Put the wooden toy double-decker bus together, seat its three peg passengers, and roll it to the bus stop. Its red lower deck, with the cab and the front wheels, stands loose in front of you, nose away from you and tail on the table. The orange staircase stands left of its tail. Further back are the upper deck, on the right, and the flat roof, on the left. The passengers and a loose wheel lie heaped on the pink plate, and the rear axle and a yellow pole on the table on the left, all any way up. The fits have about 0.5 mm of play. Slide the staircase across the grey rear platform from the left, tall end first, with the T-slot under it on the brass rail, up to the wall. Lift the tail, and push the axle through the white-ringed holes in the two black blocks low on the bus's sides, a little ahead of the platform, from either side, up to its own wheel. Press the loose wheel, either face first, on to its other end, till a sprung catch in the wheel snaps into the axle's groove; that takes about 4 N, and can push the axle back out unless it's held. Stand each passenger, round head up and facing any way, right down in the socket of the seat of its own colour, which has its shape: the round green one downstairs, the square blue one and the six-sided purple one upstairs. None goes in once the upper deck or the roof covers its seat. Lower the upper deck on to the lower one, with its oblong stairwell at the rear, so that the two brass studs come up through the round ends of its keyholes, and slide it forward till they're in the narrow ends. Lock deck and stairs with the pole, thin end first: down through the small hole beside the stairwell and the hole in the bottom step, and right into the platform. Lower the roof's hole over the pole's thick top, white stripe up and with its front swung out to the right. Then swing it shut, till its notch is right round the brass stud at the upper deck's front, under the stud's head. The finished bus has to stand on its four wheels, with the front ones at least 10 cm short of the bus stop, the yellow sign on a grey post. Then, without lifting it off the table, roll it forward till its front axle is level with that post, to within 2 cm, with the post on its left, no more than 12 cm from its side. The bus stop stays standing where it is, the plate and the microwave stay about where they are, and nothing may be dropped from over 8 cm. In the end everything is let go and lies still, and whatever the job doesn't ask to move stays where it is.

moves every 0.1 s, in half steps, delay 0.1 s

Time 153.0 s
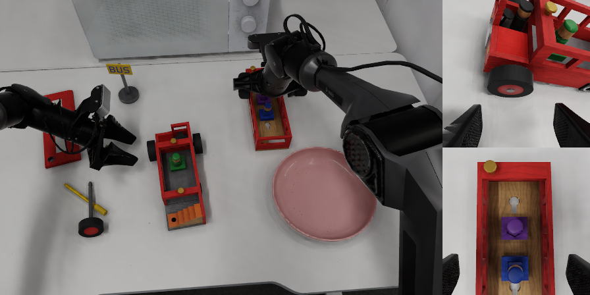C557 R529653386498591542600499506090 L457661352576565500521476405058

L515486521510502496500
L517486521510500496500
L515484523512500497500
L515484525512500497500
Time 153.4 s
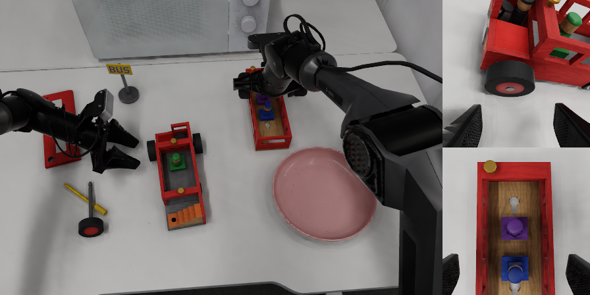C557 R529653386498591542600499506090 L458664352576565499520475405058

L513486525512500497500
L513480525512500499500
L511474525512500499500
L509470524512498499500
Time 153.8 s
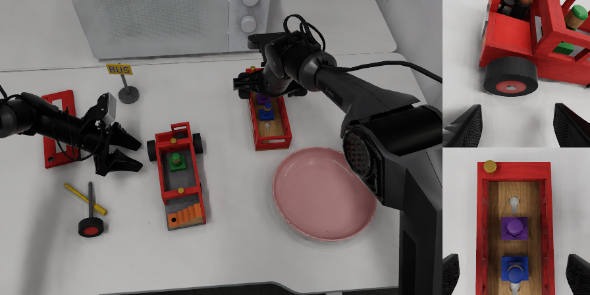C557 R529653386498591542600499506090 L459666352576564499519475405058

L509470524512498497500
L509470524512498497500
L509470522510500498500
L507472520510500498500
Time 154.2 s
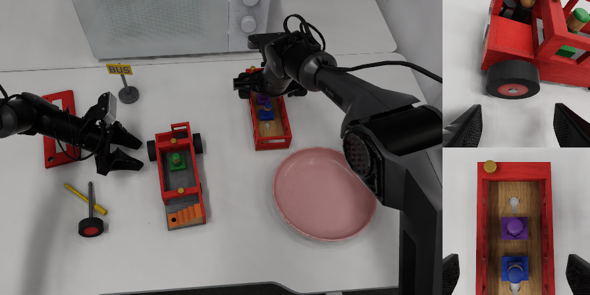C557 R529653386498591542600499506090 L459666353577564500520477405058

L503476516508500498500
L502486508
L500492504
hold
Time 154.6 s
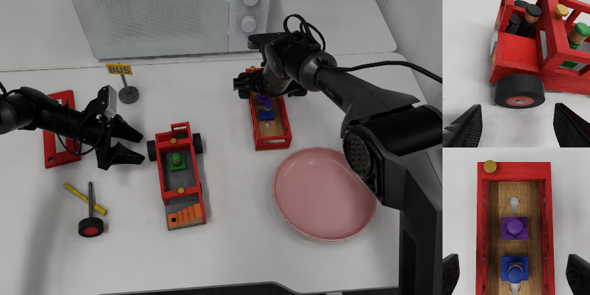C557 R529653386498591542600499506090 L460663355577564502520480404058

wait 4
R502520502 L510506498
R504536502 L520510497498500498500
R504536502 L520512495
R504546500500498500500 L520516497
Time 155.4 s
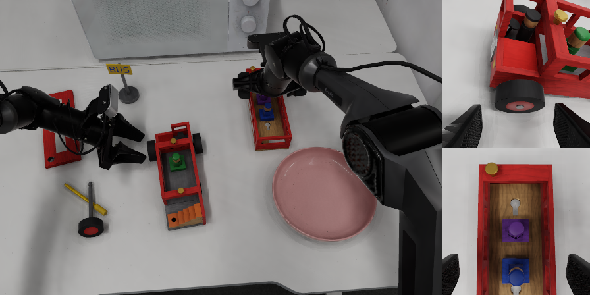C557 R528653387498590543600500507090 L461663355578563503519481404058

R506550498 L518522497
R506548498 L516524497
R508544498 L514524499
R508538498 L508520498
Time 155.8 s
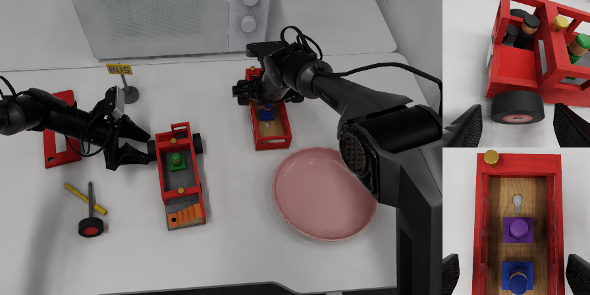C557 R528659387497590543600500508090 L464664355578563503519480404058

R506534498 L506516498
R506534498 L504516498
R506536498 L504514498
R506530498 L504514498
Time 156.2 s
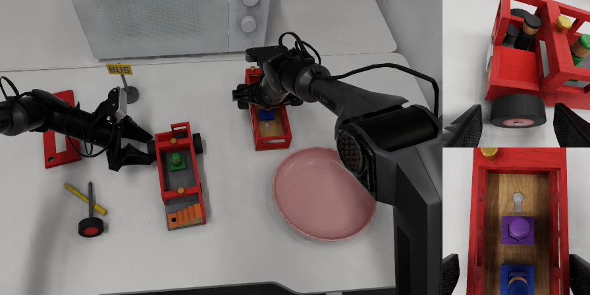C557 R528662387497590543600499509090 L465664355578563503519480404058

R506526496 L502514498
R508522496 L502514498
R508520496 L502514496
R506520496 L500512498
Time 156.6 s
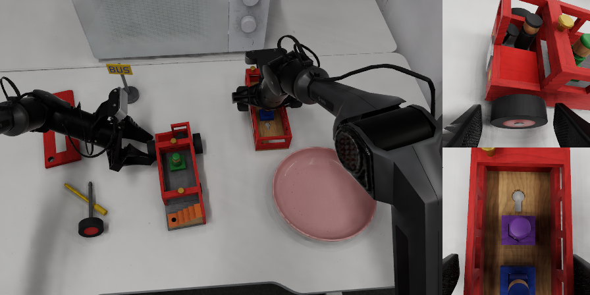C557 R528663387497590543600499509090 L465665355578563503519480404058

R506520496 L500506498500500500483
R506518496 L500504498500500500483
R506516496 L500500498500500500491
R504510498
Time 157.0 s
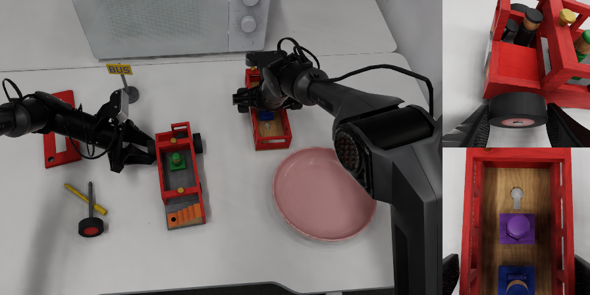C557 R529665386497590543600499508090 L465666355578563502519480404046

R502504498
hold
R500498500500500500480 L500502500500500500506
R500498500500500500480
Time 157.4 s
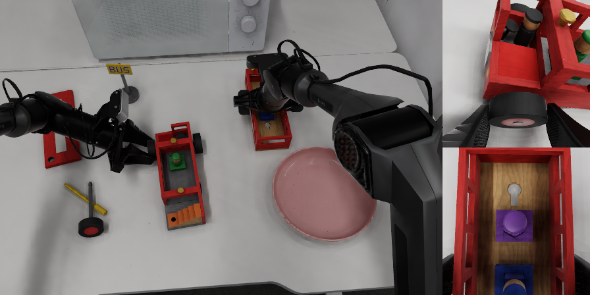C557 R529666386497591542600499508085 L465666355578563502519480404046

R500498500500500500490
R500498500500500500495
R500498500500500500495
R500498500500500500495
R500498500500500500505
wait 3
R500476500
R498454498
R486428489500498500500
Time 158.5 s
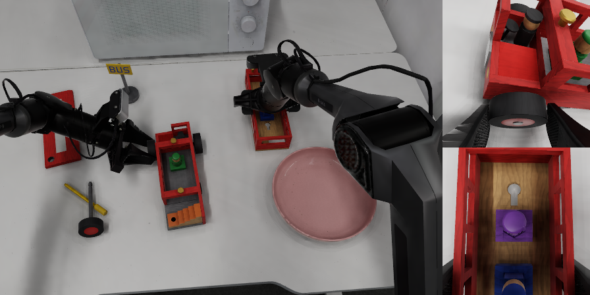C557 R530666386498591542600499508076 L465666355578563502519480404046

R471404485
R449410478506496502500
R427426467506494504500
R422446460504494504500
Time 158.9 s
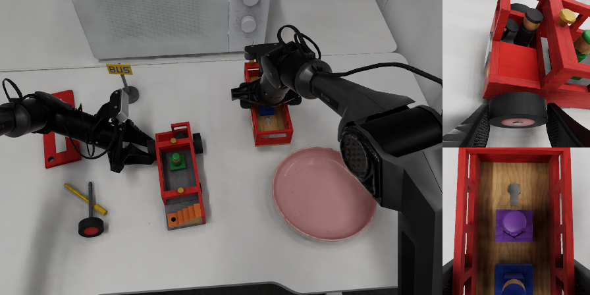C557 R525654382498591541600498509076 L465666355578563502519480404046

R426458453
R432462449504496500500
R436462449
R436460447
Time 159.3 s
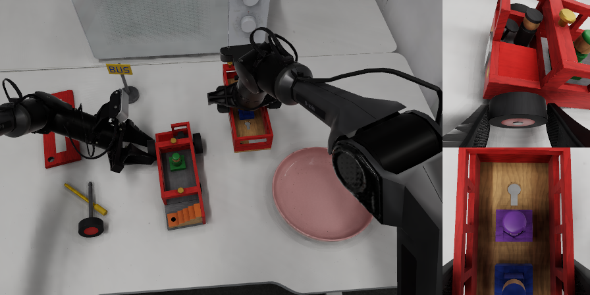C557 R515651375497591541599498511076 L465666355578563502519480404046

R436460445504496500500
R440462445
R441462441506496502500
R443462437506496502500
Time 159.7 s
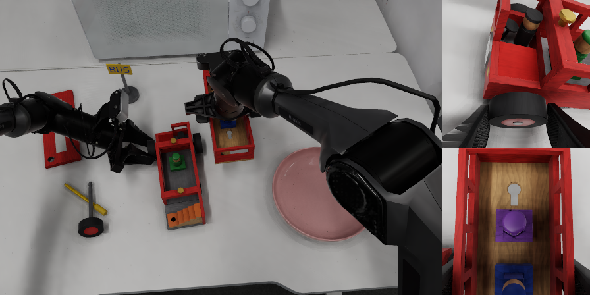C557 R505647366497591541599498513076 L465666355578563502519480404046

R445462439506498502500
R447462438508498502500
R449462434508498502500
R453464436508496502500
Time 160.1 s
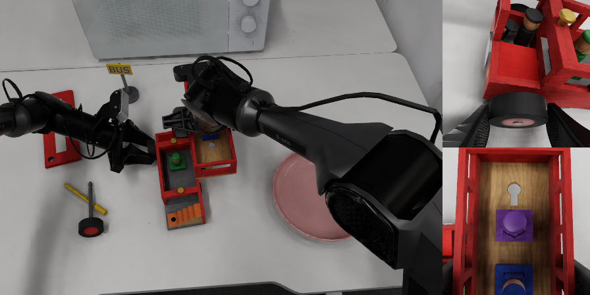C557 R496643356496590544599498514076 L465666355578563502519480404046

R455466432508496502500
R457466430508498502500
R459468430508498504500
R463484436508498504500
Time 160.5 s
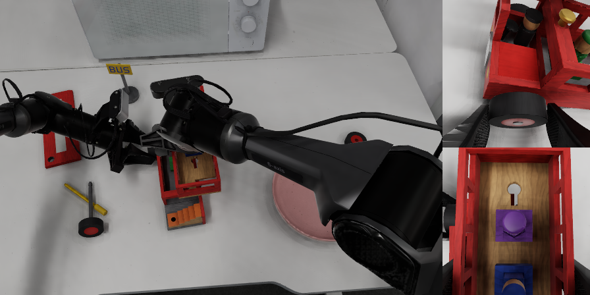C557 R488639344495588546599498516076 L465666355578563502519480404046

R468498447510498504500
R474506457508498504500
R479502471508498506500
R485504487506498506500
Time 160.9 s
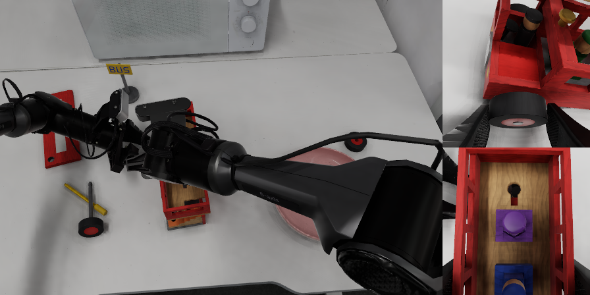C557 R484641335494587549599497517076 L465666355578563502519480404046

R488506497504498504500
R492506502504498504500
R492510502
R494514500
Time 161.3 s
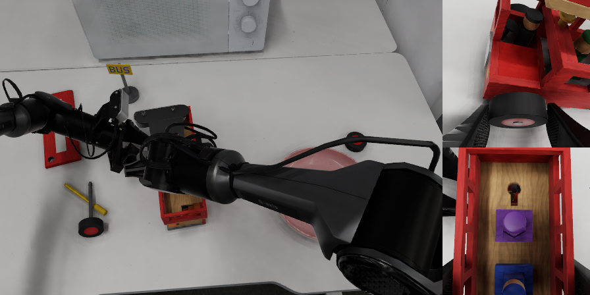C557 R483642334492586550599499517076 L465666355578563502519480404046

R494516500
R494516502
R494514502
R496508502
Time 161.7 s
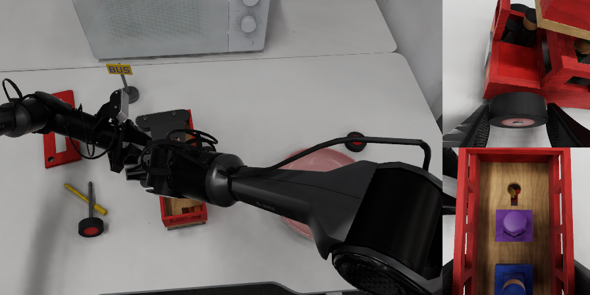C557 R483645334492586550599499517076 L465666355578563502519480404046

R496502500
R496500500
R496500500
R496500502
R496498502
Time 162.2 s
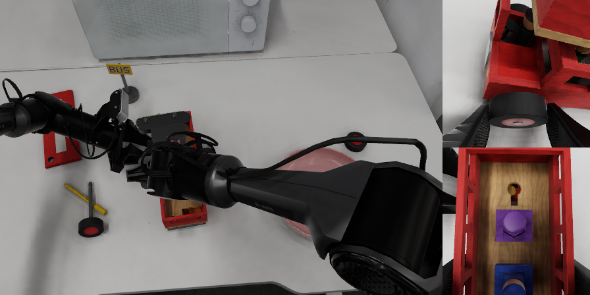C557 R483646334492586550599499517076 L465666355578563502519480404046

R496498500
hold
hold
R496502500
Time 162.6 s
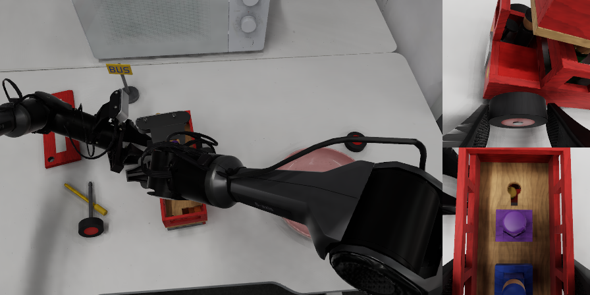C557 R483646335492586551598499517076 L465666355578563502519480404046

R496506500
R496508500
R496510498
R496510498
R496510498
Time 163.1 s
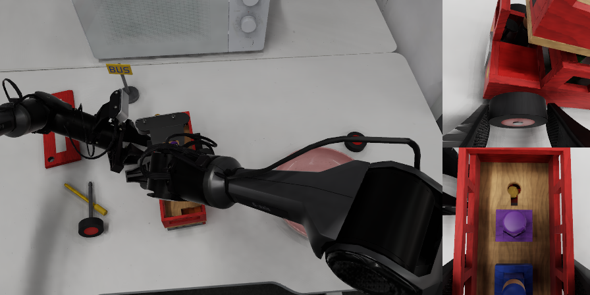C557 R482647335491586551598500517076 L465666355578563502519480404046

R498508498
R498504498
R498504498
R500504498
R500504498
R498504498
R498504498
R500504498
R500504498
R498504498
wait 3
R500504498
R498504496
R498506496
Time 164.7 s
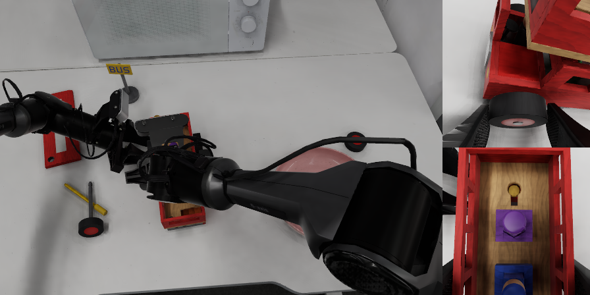C557 R482647335491585551598499517076 L465666355578563502519480404046

R500506496
R500500496
R500494496
R502492498
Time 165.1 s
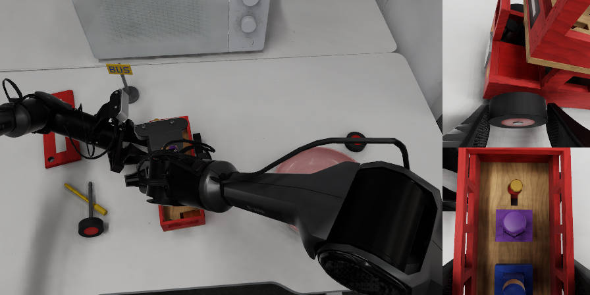C557 R481649334491586551598500517076 L465666355578563502519480404046

R504492500
R504492498
R504494500
R502494500
R502494498
R502494500
R502494500
R502496500
R502496500
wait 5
R500498502
R502498506
R502498508
R502498508
R504498510
R503498512
R502498510
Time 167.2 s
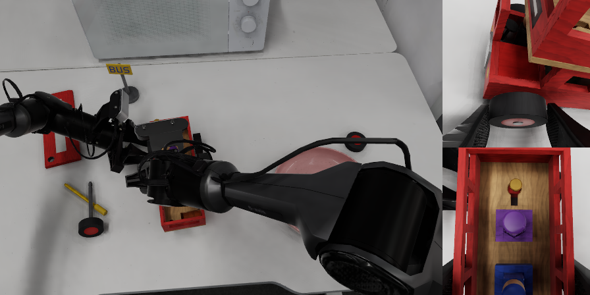C557 R482649334491586551598499518076 L465666355578563502519480404046

R502498510
R502498510
R500498510
R500498510
R502498508
R502498508
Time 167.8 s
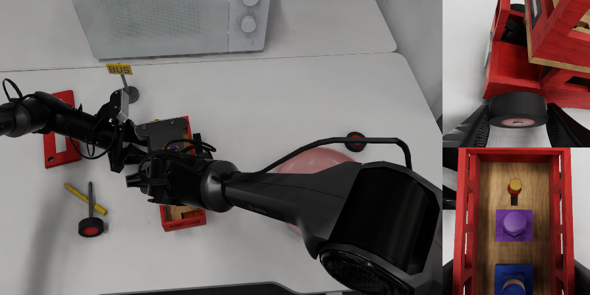C557 R482649334491586550598499518076 L465666355578563502519480404046

R500498508
R500498506
hold
hold
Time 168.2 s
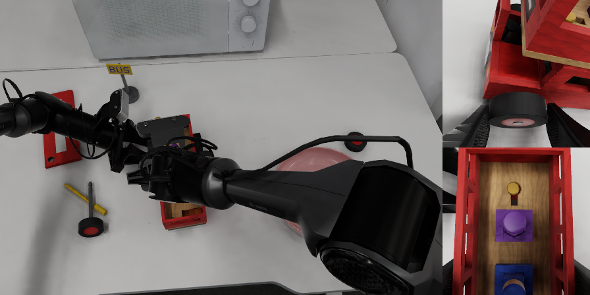C557 R482649335491586551598499518076 L465666355578563502519480404046

hold
R498504500500500500508
R498506502
R496506502
R496506504
R496506504
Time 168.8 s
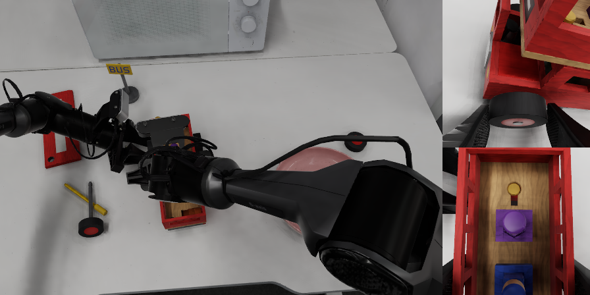C557 R482649335491586551598500518076 L465666355578563502519480404046

R496506504500500498500
R498504504
R502504502
R504504502
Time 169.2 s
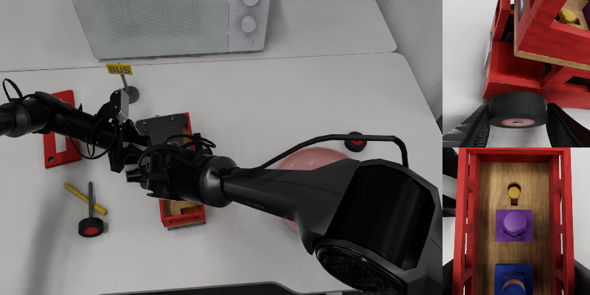C557 R482649336492586551598499517076 L465666355578563502519480404046

R506504502
R506504504
R504504504
R502506504
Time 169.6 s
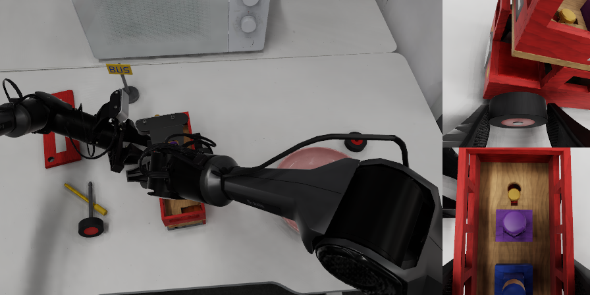C557 R482649337491586551598499518076 L465666355578563502519480404046

R500504504
R500504508
R502504510
R501504512
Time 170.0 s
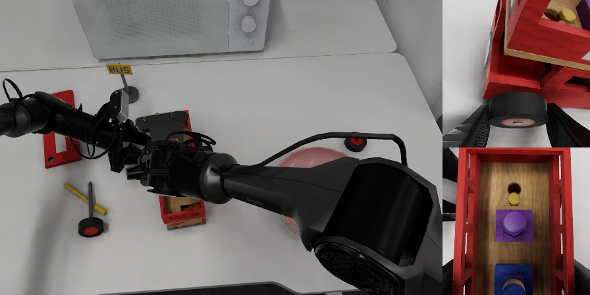C557 R482649338491585551598499518076 L465666355578563502519480404046

R501504514
R502504510
R502504508
R502504508
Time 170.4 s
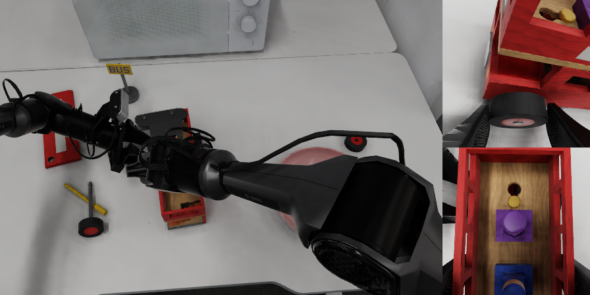C557 R481649339492586550598499518076 L465666355578563503519480404046

R502504508
R502504506
R502504506
R502504504
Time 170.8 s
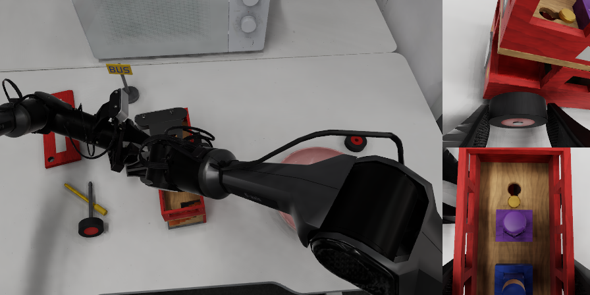C557 R481649339492586550598499518076 L465666355578562503520480404046

R502504504
R502504502 L500498496
R502502502 L500500496
R502502502
R502502502
R502502502
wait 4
R502502502500500500514 L500500498500502500514
R502502502500500500514 L500498498500502500514
R500504496500500498508 L500498498500500500508
R495506484 L502494500
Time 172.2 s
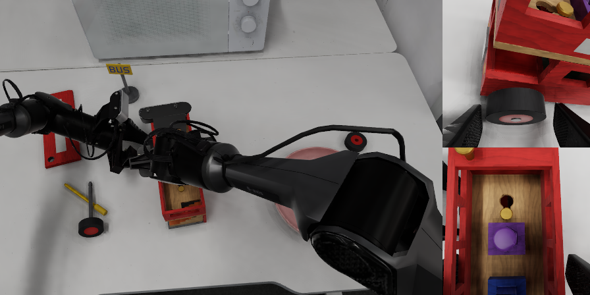C557 R482648342492585552599500517089 L465667355577563502519481404058

R497506484 L504494502
R499504484 L504492506
R501480486 L482476503
R503456484 L460462502
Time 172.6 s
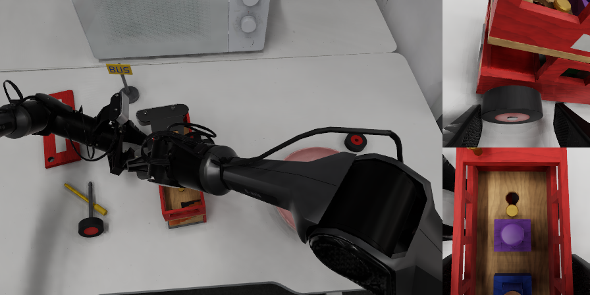C557 R481649341491585552598499518089 L465667354577563502518480404058

R503428488 L462432500
R500404490 L470410501500496500500
R528420495494496500500 L487432485490492508500
R558442499486494495500 L499462470479490513500
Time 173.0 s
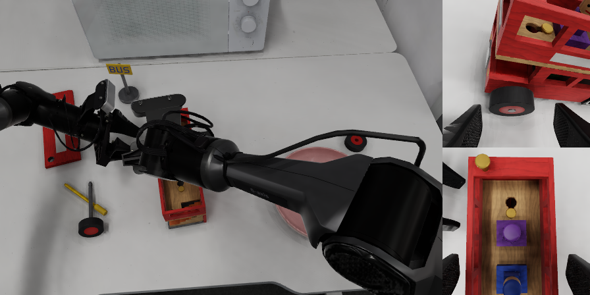C557 R482639339493586551598498517089 L461657355578563503520481404058

R570464501484492493500 L504488464475490515500
R582480500480490493500 L504502464473488517500
R588490492478488495500 L499504468475486519500
R591496486476486495500 L495504472477484521500
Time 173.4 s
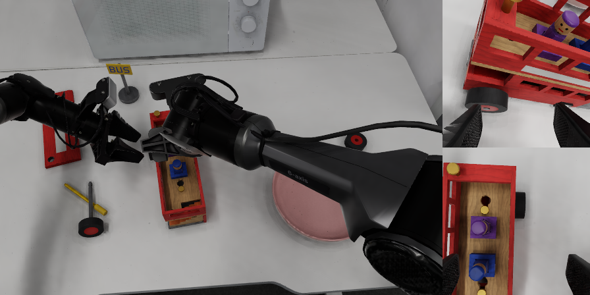C557 R493633340494590543598496522089 L461653348573568498526470408058

R591494480478484499471 L493504474479482523500
R587492474478482501471 L491506476481482523500
R585490470478480505484 L491506476481482523500
R582488464479478511500 L489506475483480523500
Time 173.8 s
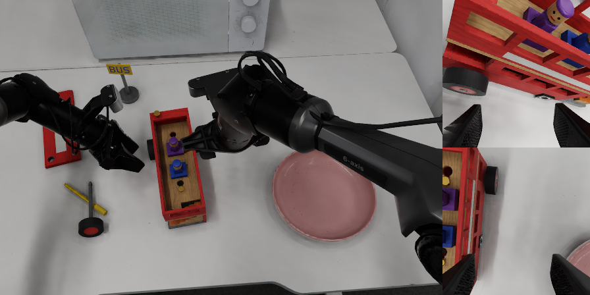C557 R508632338492595531596499530062 L461654343565575493536461415058

R578486457481476515500 L489506473483478525500
R570484457485476517500 L487506477485478523500
R562476451491472524500 L485506475485476527500
R558470447497470530500 L483506471485472529500
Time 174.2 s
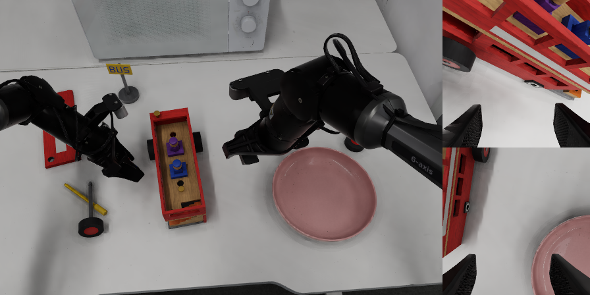C557 R523629331480596519590511542061 L460655336555583490551457425058

R538476460501476526500 L485504481491478524500
R528474463509476526500 L483504481491476524500
R526470463515478531500 L479504477491472528500
R526462463523476533500 L475504471491466532500
